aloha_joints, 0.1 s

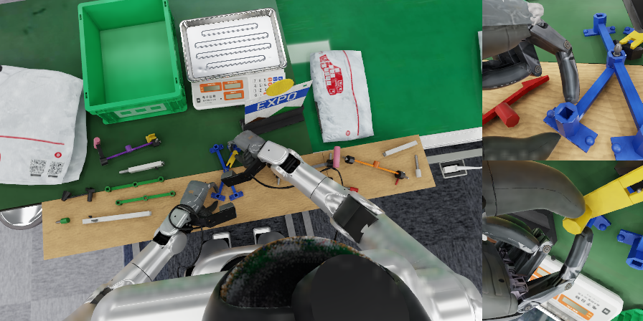R joints -34 1 51 -53 69 11 -8, 395 3 41, 5 16 -99, 89 44 12, 12, tips 62 144 96, 66 139 130, 26 100 80, 23 99 84, 8 124 87. L joints -5 13 -47 -76 -49 7 5, 263 77 23, 9 -47 -88, -97 17 -19, 26, tips 40 -133 112, 23 -137 146, -11 -109 87, -17 -111 85, -26 -133 88. Camera 155 10 1008, 22 -3 -98, -13 -99 0
[-0.092, 0.226, -0.826, -1.326, -0.847, 0.117, 0.085, 0.24, 0.040, -0.133, 0.112, 0.023, -0.137, 0.146, -0.011, -0.109, 0.087, -0.017, -0.111, 0.085, -0.026, -0.133, 0.088, -0.600, 0.014, 0.892, -0.923, 1.204, 0.200, -0.139, 0.12, 0.062, 0.144, 0.096, 0.066, 0.139, 0.130, 0.026, 0.100, 0.080, 0.023, 0.099, 0.084, 0.008, 0.124, 0.087]

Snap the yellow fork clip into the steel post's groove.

[-0.102, 0.210, -0.829, -1.288, -0.851, 0.132, 0.073, 0.24, 0.040, -0.133, 0.111, 0.023, -0.137, 0.145, -0.011, -0.109, 0.087, -0.017, -0.111, 0.085, -0.026, -0.133, 0.088, -0.600, 0.014, 0.892, -0.923, 1.204, 0.200, -0.139, 0.00, 0.063, 0.144, 0.096, 0.066, 0.139, 0.130, 0.026, 0.100, 0.080, 0.023, 0.099, 0.084, 0.008, 0.124, 0.087]
